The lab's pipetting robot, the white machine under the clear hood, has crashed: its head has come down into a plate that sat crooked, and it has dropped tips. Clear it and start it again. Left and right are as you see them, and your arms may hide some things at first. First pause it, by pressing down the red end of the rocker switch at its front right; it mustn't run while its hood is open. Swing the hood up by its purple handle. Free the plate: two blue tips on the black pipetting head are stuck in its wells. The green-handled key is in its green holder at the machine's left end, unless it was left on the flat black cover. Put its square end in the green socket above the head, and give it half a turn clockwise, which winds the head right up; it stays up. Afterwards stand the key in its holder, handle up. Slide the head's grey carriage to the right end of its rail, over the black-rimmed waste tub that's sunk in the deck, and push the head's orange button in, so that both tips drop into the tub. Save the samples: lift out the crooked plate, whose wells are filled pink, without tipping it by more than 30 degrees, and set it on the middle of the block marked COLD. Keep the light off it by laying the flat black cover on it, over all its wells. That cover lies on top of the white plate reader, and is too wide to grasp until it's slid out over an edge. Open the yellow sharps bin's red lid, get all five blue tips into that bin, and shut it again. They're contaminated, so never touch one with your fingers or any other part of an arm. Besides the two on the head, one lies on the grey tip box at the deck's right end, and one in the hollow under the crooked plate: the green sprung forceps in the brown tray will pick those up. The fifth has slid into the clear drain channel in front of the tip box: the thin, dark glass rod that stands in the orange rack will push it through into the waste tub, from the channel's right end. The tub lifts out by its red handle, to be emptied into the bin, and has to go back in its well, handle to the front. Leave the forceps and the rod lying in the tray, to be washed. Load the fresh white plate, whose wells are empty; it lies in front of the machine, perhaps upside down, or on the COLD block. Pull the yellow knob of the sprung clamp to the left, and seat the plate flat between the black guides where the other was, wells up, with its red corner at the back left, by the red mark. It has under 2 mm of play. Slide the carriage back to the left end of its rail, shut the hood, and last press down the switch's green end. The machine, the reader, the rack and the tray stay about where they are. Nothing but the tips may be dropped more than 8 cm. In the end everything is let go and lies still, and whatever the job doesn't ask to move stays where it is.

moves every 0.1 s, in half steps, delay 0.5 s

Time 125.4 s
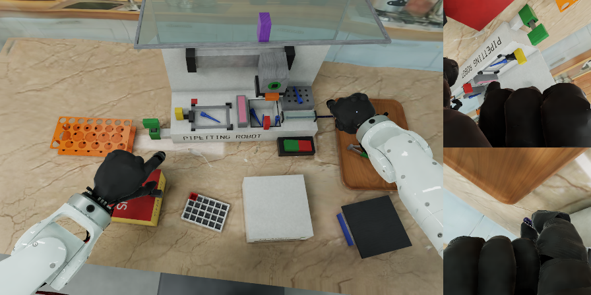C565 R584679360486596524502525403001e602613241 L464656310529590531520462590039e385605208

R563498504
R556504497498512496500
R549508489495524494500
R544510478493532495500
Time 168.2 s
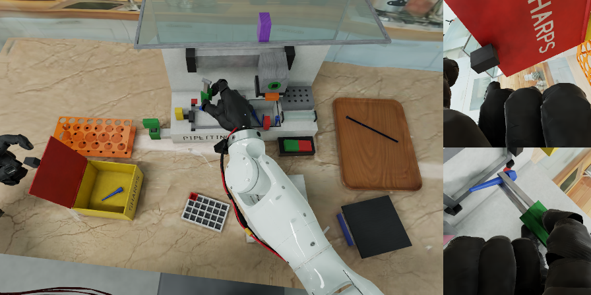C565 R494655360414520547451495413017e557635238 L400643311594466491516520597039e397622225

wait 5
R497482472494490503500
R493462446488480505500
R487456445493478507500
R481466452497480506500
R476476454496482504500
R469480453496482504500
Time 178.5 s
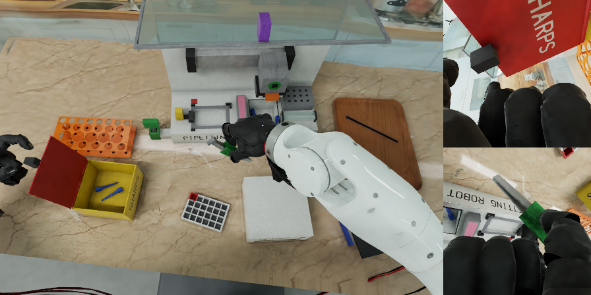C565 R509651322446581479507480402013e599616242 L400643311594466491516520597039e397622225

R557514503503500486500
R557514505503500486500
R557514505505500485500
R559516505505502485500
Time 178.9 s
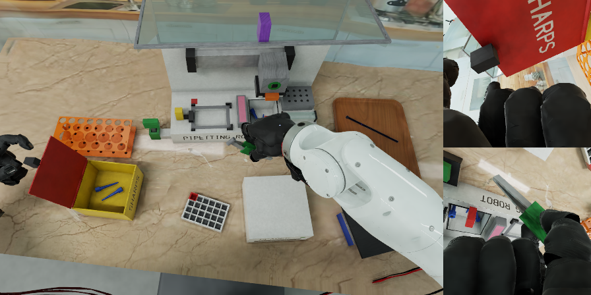C565 R521654323455588483503483402013e604612240 L400643311594466491516520597039e397622225

R557518503503502486500
R555518503503500488500
R557518503503500488500
R558520503503502486500
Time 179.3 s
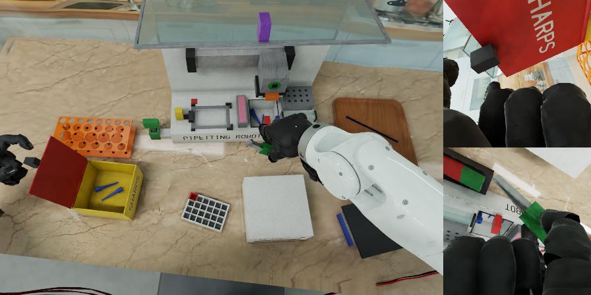C565 R532656324464592486501485401013e608609237 L400643311594466491516520597039e397622225

R558522503503502486500
R556522501503500488500
R556520501501500488500
R558522501501500488500
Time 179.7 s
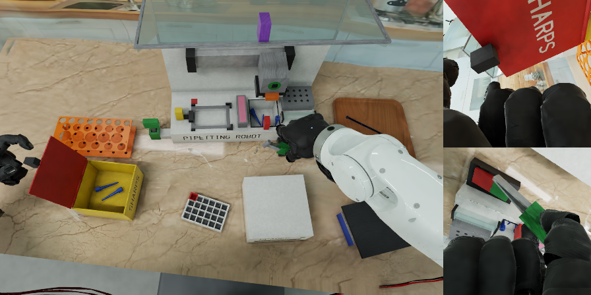C565 R543659326472595489499488401013e611606234 L400643311594466491516520597039e397622225

R558520503503500488500
R558522501503502488500
R556522501503502488500
R556524501501500488500
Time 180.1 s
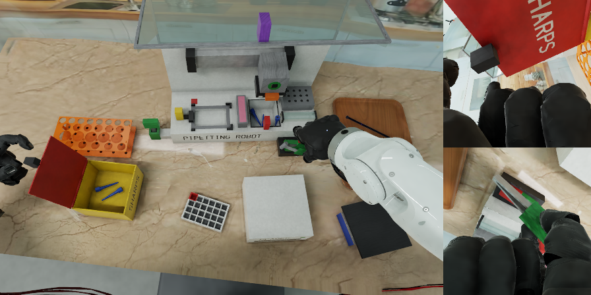C565 R554662327481598491497490401013e614603232 L400643311594466491516520597039e397622225

R556524501501500488500
R556524501501500488500
R556524499501500488500
R556524499503502488500
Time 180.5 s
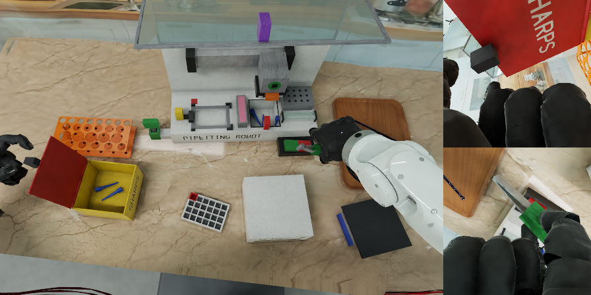C565 R564665328488599494496493400013e616602230 L400643311594466491516520597039e397622225

R556524499501502490500
R556526499501500490500
R558524501501500488500
R556526497501500490500
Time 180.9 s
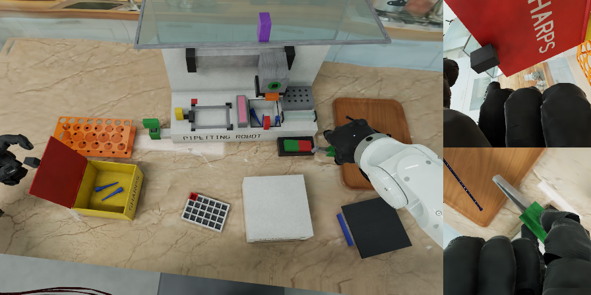C565 R577670329497600496495496400013e617600228 L400643311594466491516520597039e397622225

R554524499501500490500
R556526497501500488500
R554526499501500490500
R556528497501500490500
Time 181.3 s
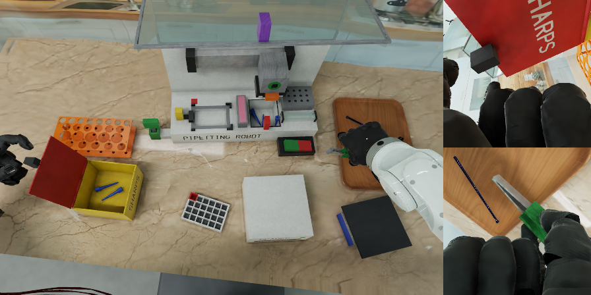C565 R588674330505600498494498400013e618599226 L400643311594466491516520597039e397622225

R556528499501500490500
R554528497501500490500
R548530497501500492500
R542534496499500494500
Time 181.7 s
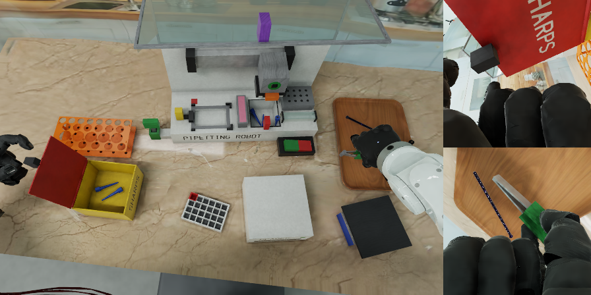C565 R598678330512599500494501400013e618599226 L400643311594466491516520597039e397622225

R524536496
R506534497
R496522496500498500517
R498510496500498500517
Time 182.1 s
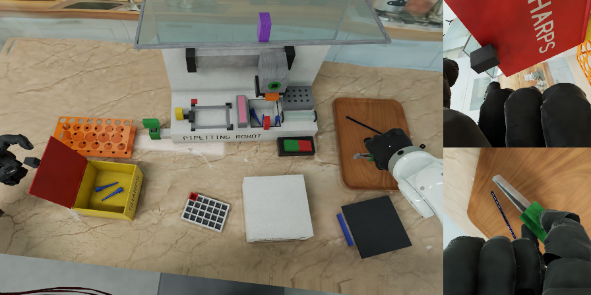C565 R609683331519598502494503400013e618600226 L400643311594466491516520597039e397622225

R500504498500500498508
hold
R498502498
hold
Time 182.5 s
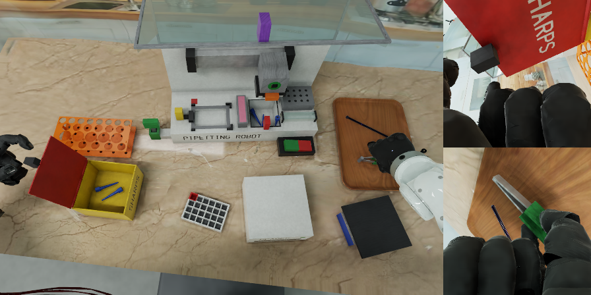C565 R612688331520598502494503400017e616602226 L400643311594466491516520597039e397622225

hold
R500500498500500500519
R500500498500500500519
R502500500500500500508
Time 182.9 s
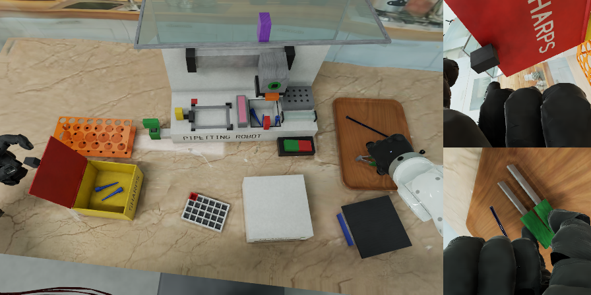C565 R612689331521598502494503400025e616602226 L400643311594466491516520597039e397622225

hold
hold
hold
R500482500
R500462500
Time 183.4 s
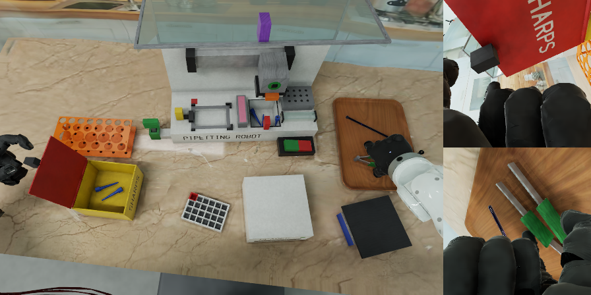C565 R612689331521598502494503400042e617602226 L400643311594466491516520597039e397622225

R498450502
R501446506
R501466506
R501484506
R498494502
R498496502
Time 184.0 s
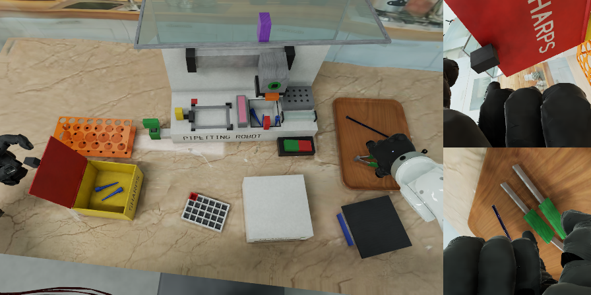C565 R612685330521598501494503400042e618600225 L400643311594466491516520597039e397622225

R498496502
R498496502
hold
hold
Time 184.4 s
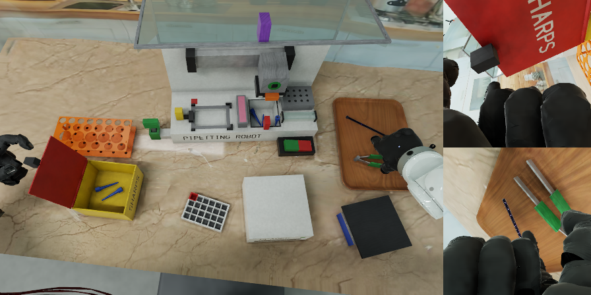C565 R612680330521598502494503400042e619598224 L400643311594466491516520597039e397622225

hold
hold
R478496496498500502505
R457492490496500502505
R445488489498500504509
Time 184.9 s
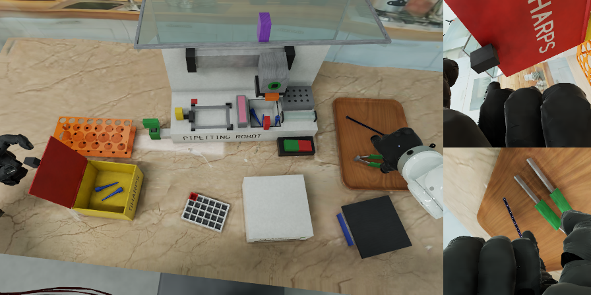C565 R612679331521598502494503400042e619598224 L400643311594466491516520597039e397622225

R445488489498500504507
R446490485
R444490485498500504500
R442490483498500504509
R444490483498500504509
R440492484
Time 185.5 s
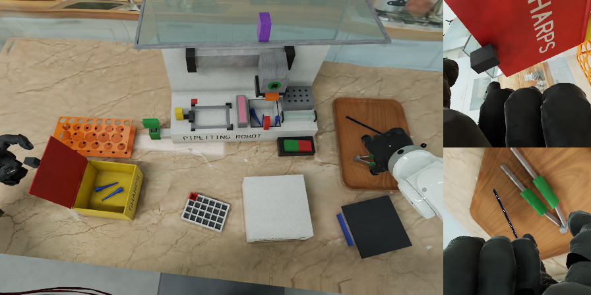C565 R603677328519598500493501400052e619598224 L400643311594466491516520597039e397622225

R442492483500500504500
R440492484
R442494481500498504500
R438496480501498506508
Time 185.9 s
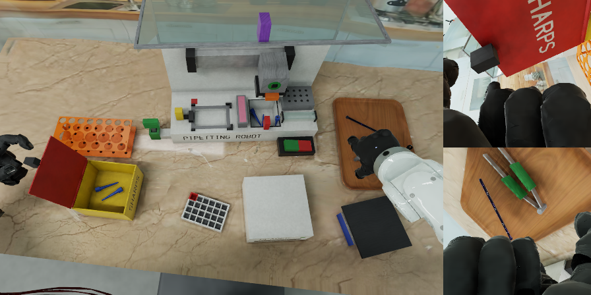C565 R592674325517599499493500400060e619598224 L400643311594466491516520597039e397622225

R442496479499500506508
R440496480
R440496482500500504500
R438496480
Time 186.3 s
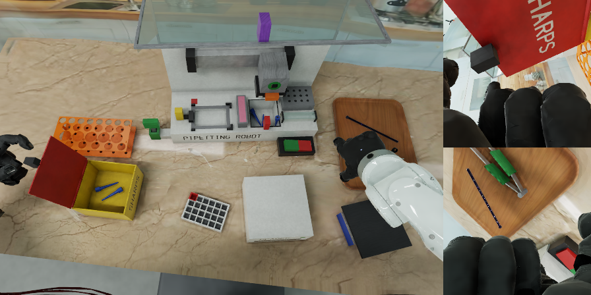C565 R583672323515599499492500400060e618599224 L400643311594466491516520597039e397622225

R440496478501500506500
R440498480501500506508
R442498479501500506508
R438498478501500506500
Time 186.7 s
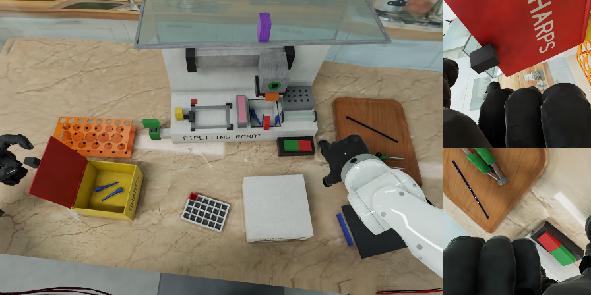C565 R571670319512599499491500400068e617601226 L400643311594466491516520597039e397622225

R440500478501500506500
R438502478499500506500
R440500478499500506500
R438500478501500506508
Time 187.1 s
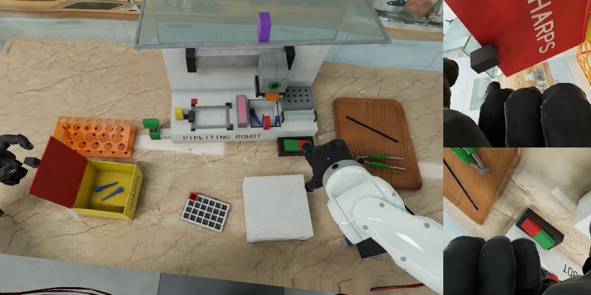C565 R560668316509600500491501400074e615605227 L400643311594466491516520597039e397622225

R440500478501500506508
R439504476501500508500
R440504478501500508500
R439508474499500506500
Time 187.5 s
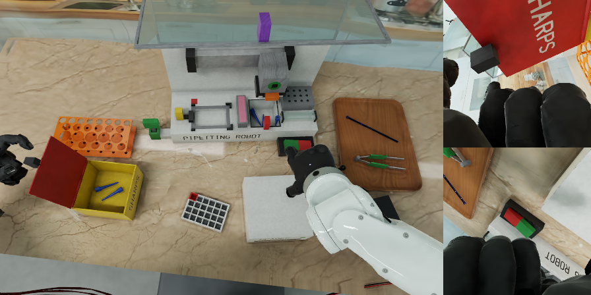C565 R549667312505600501489501401075e611609230 L400643311594466491516520597039e397622225

R439506476501500508500
R439510476501500508507
R441512475499500508507
R439514474499502508500
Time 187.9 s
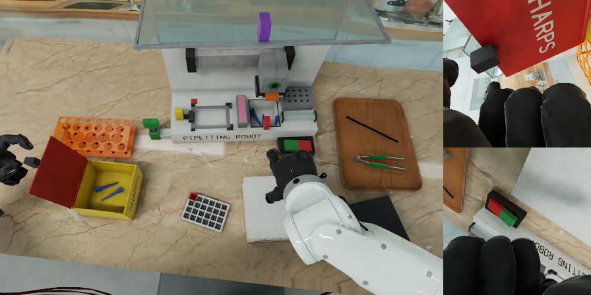C565 R540667309502600502488502401082e607613232 L400643311594466491516520597039e397622225

R443516475501502508500
R441520473499502508500
R445522475499502508500e456542482
R445526475499502510500e455544470
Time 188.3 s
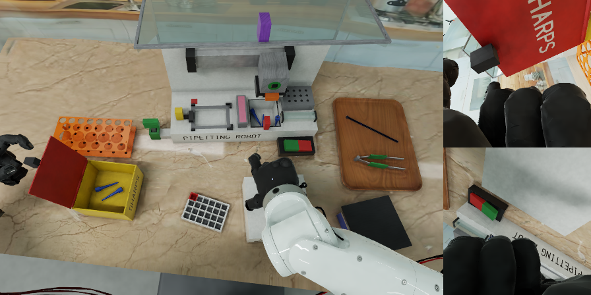C565 R527667305496600503487503401088e601618234 L400643311594466491516520597039e397622225

R447530475497504510500
R450532477499504510500
R452534478499504510500
R470526481499502506500e468530461
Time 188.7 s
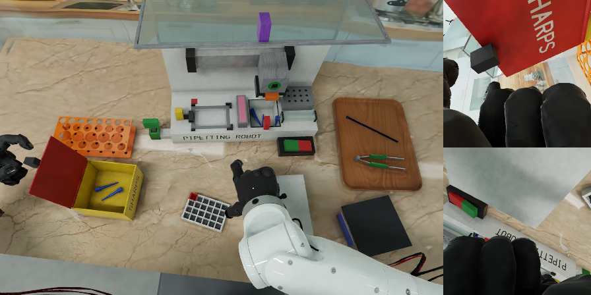C565 R516670301492600505485504401089e594624234 L400643311594466491516520597039e397622225

R477524486499502506500e467530453
R476530484497504508500
R476530484499502506500
R485518491
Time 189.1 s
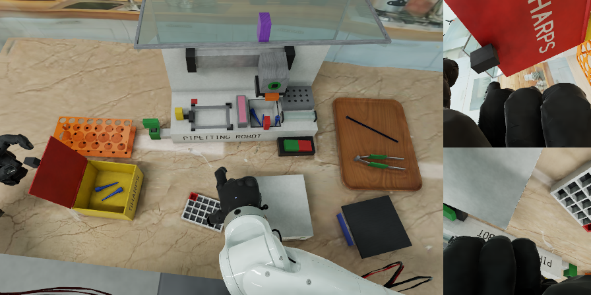C565 R507675298484599505482502402089e587630229 L400643311594466491516520597039e397622225

R487518491498502502500e477516466
R487518491498502504500e474518460
R489520487497504506500
R491518493
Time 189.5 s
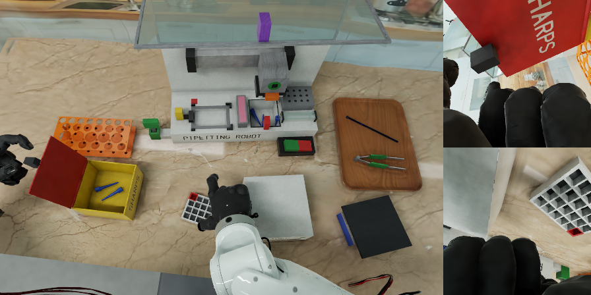C565 R503679296481598505481502402089e582634224 L400643311594466491516520597039e397622225

R489514495
R489514495500502504500e481510474
R489514493e481510468
R495512492
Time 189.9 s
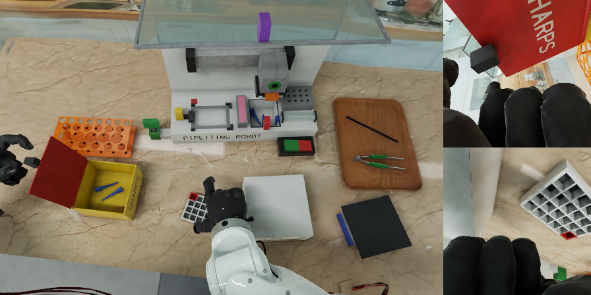C565 R501683294478598505480501402089e579637219 L400643311594466491516520597039e397622225

R498504496
hold
hold
hold
